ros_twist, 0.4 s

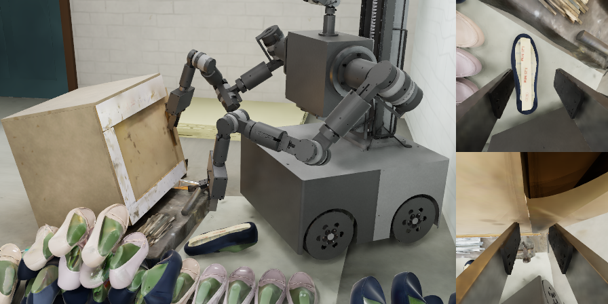R 450 -422 268, 25 -20 -95, -62 -78 0, 34. L 448 70 135, 7 -25 -96, -23 -94 23, 49. Camera 960 1612 909, -33 -88 -34, -94 35 0

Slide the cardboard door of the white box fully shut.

right_twist: {linear: {x: 0.008, y: 0.008, z: 0.001}, angular: {x: 0.00, y: 0.00, z: 0.00}}
right_gripper: {position: 0.033}
left_twist: {linear: {x: 0.000, y: 0.000, z: 0.000}, angular: {x: 0.00, y: 0.00, z: 0.00}}
left_gripper: {position: 0.050}
